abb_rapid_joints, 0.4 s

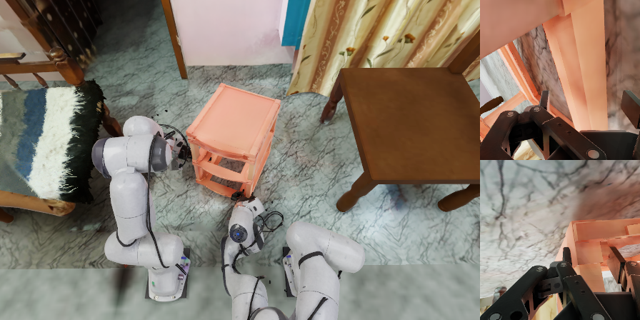R joints -23 -67 123 -160 86 169 41, 304 -56 70, 73 -13 -67, 29 95 13, 42. L joints -5 28 8 -127 -74 118 83, 504 153 58, 0 -82 -58, 38 54 -75, 78. Camera -168 -24 1232, 49 0 -87, -1 -100 -1
T_ROB_R: MoveAbsJ [-22.8,-67.0,123.3,-160.3,86.2,169.0,41.0], vmax, fine, tool0;
T_ROB_R: g_MoveTo 42.2;
T_ROB_L: MoveAbsJ [-5.3,27.8,8.5,-126.7,-73.6,117.7,82.6], vmax, fine, tool0;
T_ROB_L: g_MoveTo 77.9;

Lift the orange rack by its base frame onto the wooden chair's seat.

T_ROB_R: MoveAbsJ [-22.5,-67.1,123.2,-160.2,86.3,169.2,41.4], vmax, fine, tool0;
T_ROB_R: g_MoveTo 2.8;
T_ROB_L: MoveAbsJ [-6.1,28.3,7.1,-127.9,-76.3,119.8,83.9], vmax, fine, tool0;
T_ROB_L: g_MoveTo 78.0;
